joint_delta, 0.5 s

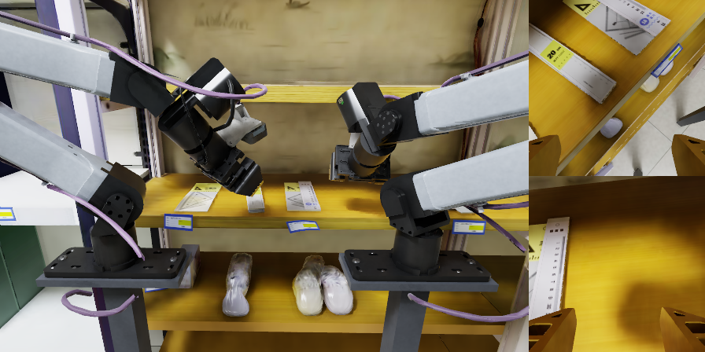R joints 29 31 11 -20 26 23, 224 -188 80, 82 -4 -57, -8 -100 -4, 50. L joints -72 40 24 -34 -24 -13, 131 49 100, 58 -43 -70, -71 -69 -16, 67. Camera -414 -8 282, 95 2 -31, 2 -100 0

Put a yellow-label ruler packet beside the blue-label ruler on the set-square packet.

R001444493455070130506 L454693556590301272507
